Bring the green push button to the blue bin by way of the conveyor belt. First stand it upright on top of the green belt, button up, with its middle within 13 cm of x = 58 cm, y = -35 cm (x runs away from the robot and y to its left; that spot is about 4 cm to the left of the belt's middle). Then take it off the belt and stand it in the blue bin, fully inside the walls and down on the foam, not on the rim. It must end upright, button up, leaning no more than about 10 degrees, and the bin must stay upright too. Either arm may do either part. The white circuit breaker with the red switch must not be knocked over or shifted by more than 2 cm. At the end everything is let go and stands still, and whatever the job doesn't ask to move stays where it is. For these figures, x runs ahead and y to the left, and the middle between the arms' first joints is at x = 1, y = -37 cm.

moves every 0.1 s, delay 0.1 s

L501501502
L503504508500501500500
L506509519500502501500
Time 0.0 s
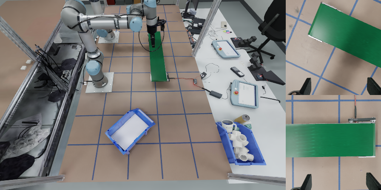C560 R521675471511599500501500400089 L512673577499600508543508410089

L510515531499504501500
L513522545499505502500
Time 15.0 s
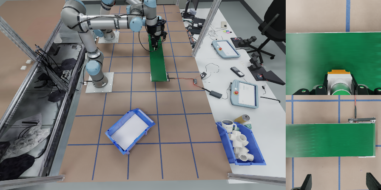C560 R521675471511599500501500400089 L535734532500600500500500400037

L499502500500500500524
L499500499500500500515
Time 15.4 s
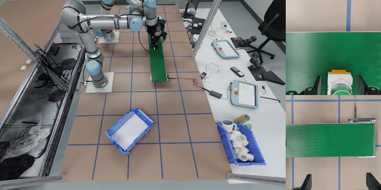C560 R521675471511599500501500400089 L534735532500600500501500400061

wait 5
L500490500
L500480501
L500461502
L501443502
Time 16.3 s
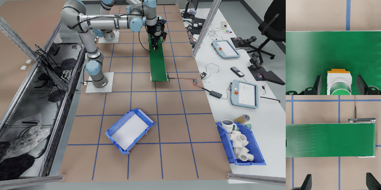C560 R521675471511599500501500400089 L534734532499600500501500400061

L501431514
L500424526
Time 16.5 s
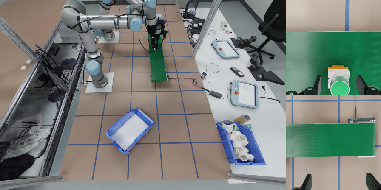C560 R521675471511599500501500400089 L534728532499600500500500400061

L499424544
L499441539
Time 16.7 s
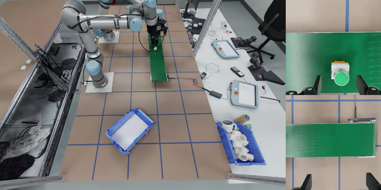C560 R521675471511599500501500400089 L534719535500600500500500400061

L497444550
L496445557
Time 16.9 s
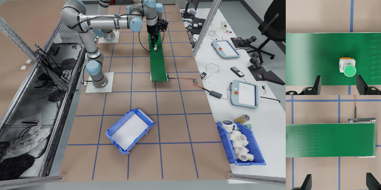C560 R521675471511599500501500400089 L534711540500600500500500400061

L495441566
L495453553
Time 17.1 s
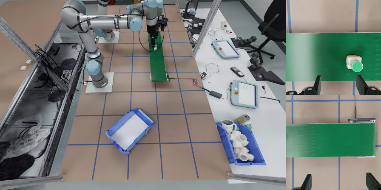C560 R521675471511599500501500400089 L534705546500600500500500400061

L494451557
L494449560
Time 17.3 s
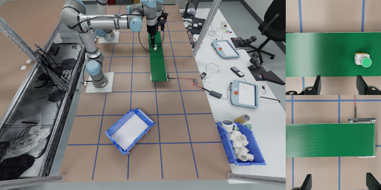C560 R521675471511599500501500400089 L533699554500600500500500400061

L494443567
L495454554
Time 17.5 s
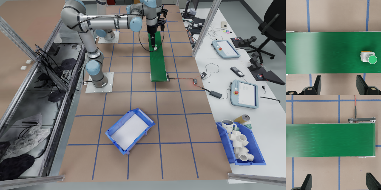C560 R521675471511599500501500400089 L532693560500600500500500400061

L495451557
L494449560
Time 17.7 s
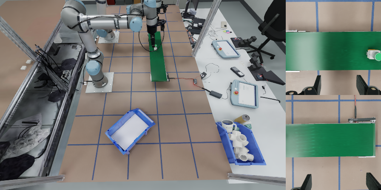C560 R521675471511599500501500400089 L532687568500600500500500400061

L494444567
L495454554
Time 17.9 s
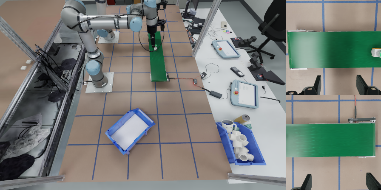C560 R521675471511599500501500400089 L531682575500600500500500400061

L495459548
L496464542
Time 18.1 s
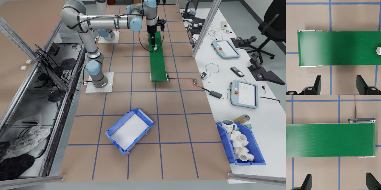C560 R521675471511599500501500400089 L531676582500600500500500400061

L497473531
L498481521
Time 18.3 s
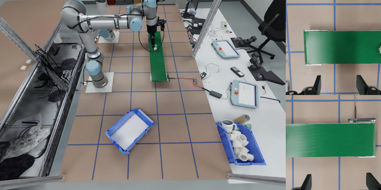C560 R521675471511599500501500400089 L530672587500600500500500400061

L499488512
L499493507
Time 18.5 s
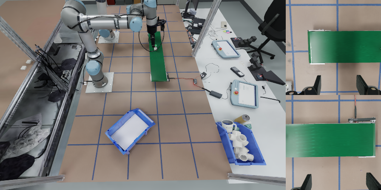C560 R521675471511599500501500400089 L530669590500600500500500400061

L500496503
hold
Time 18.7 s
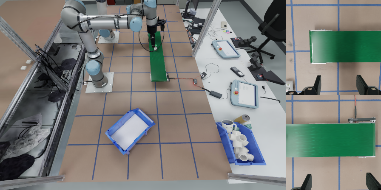C560 R521675471511599500501500400089 L530668591500600500501500400061

hold
L500501498
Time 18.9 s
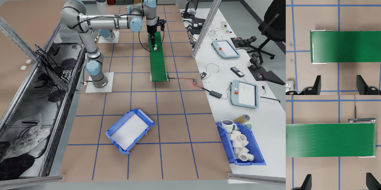C560 R521675471511599500501500400089 L530667592500600500501500400061

L500502498
L500502498
L500502498
L500502498
